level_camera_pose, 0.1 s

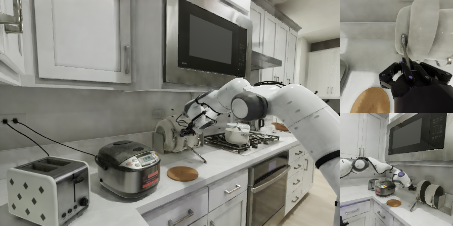R 90 259 1162, -55 59 59, 75 4 66, 12. Camera 440, 0 9 100, 100 -1 0
R522565541445559559575504566012

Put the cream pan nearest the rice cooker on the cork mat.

R523555539443555562575504566000
